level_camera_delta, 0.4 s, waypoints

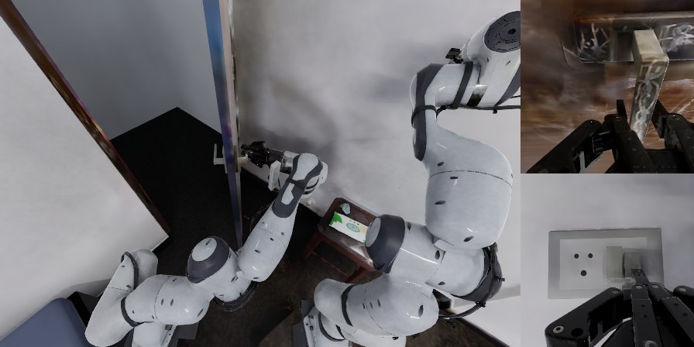R 653 254 677, 56 43 71, -78 0 62, 0. L -48 604 629, -94 0 35, 0 -100 0, 30. Camera 1074, 2 77 64, 100 -3 0

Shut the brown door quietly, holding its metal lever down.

R509508512500500500501 L502500498500500500470
